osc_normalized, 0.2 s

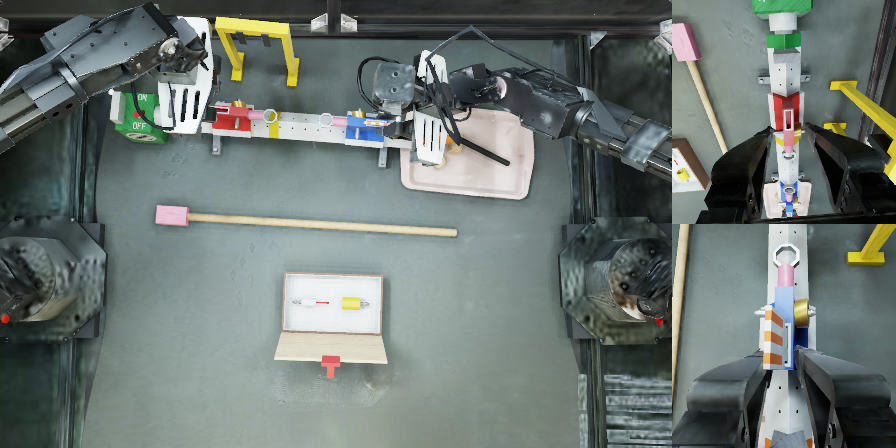R 232 -74 113, 3 61 -80, 100 -7 -2, 14. L 252 176 145, 0 -1 -100, 100 -7 0, 32. Camera -1 4 897, 10 -1 -99, 0 -100 1

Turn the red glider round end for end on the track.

[0.000, 0.000, 0.000, 0.000, 0.000, 0.000, 1.00, 0.003, -0.015, -0.105, 0.006, 0.009, -0.011, -0.13]
